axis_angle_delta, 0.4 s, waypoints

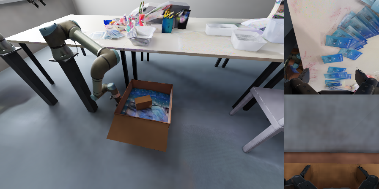R 7 -728 -581, -2 -25 -97, 100 -5 0, 87. L 416 93 274, 3 -57 -82, 100 6 0, 88. Camera -739 -1131 450, 68 15 -72, 20 -98 -2

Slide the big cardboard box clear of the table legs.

right position: -0.1 -0.8 0.5; rotation: -0.85 0.44 0.30 0.2; gripper: 8.8
left position: 0.0 0.0 0.0; rotation: -0.79 -0.28 0.55 0.1; gripper: 8.7
